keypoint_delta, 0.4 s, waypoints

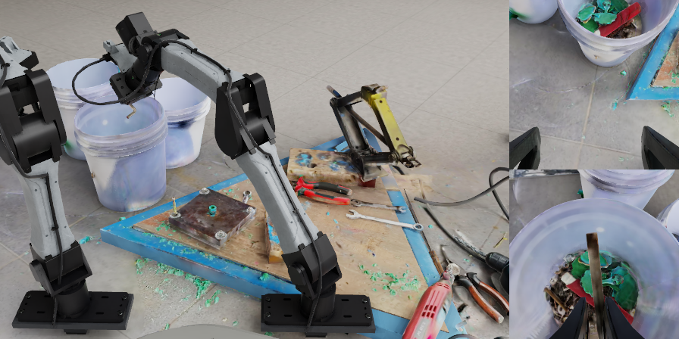R -298 599 1181, -50 71 49, 68 -2 73, 14. L -467 543 1016, 25 83 49, 90 -1 -44, 73. Camera 835, 0 56 83, 100 0 0

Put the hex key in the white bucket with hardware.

R466578532516501516497500496 L500500500504500498496500502
